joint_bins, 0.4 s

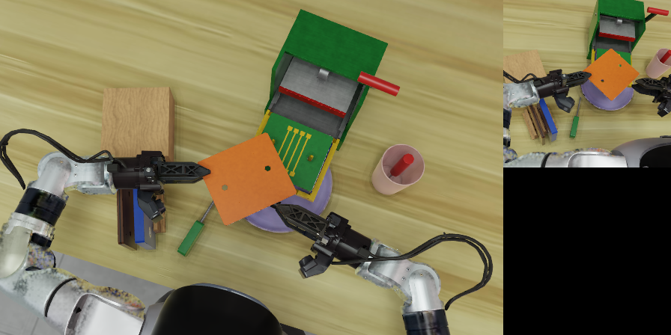R joints -17 -52 23 -8 -39 -54 -2, 222 -20 210, 19 98 0, -1 0 -100, 23. L joints -12 64 -11 10 47 -70 22, 241 115 208, 32 -95 0, 0 0 100, 3. Camera 73 -18 978, 25 8 -97, 31 -95 0

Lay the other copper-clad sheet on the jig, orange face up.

122 137 135 124 128 139 137 74 128 128 128 128 128 128 128 0
